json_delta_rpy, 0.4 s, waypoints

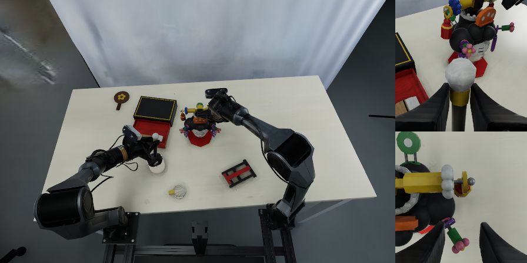R 362 -100 185, 39 -8 -92, -5 -100 6, 32. L 276 158 173, 60 -68 -43, -71 -69 11, 18. Camera -161 4 934, 53 -2 -85, -5 -100 -1

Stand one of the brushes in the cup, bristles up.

{"right": {"position": {"x": -0.1, "y": 0.2, "z": -0.2}, "rotation": {"roll": 0.0, "pitch": 0.0, "yaw": 0.1}}, "left": {"position": {"x": -2.6, "y": 2.1, "z": -10.8}, "rotation": {"roll": 0.1, "pitch": -0.2, "yaw": -0.1}, "grip": 0.03}}
